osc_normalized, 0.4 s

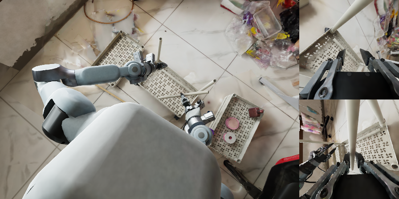R 343 -45 224, 55 52 -65, -21 -67 -71, 17. L 443 138 196, 58 -28 -76, 48 -64 60, 45. Camera 91 18 1181, 14 8 -99, 52 -85 0

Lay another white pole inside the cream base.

[0.115, 0.157, -0.118, 0.187, 0.288, -0.273, 0.99, 0.013, 0.185, 0.088, 0.309, -0.256, -0.207, 0.10]
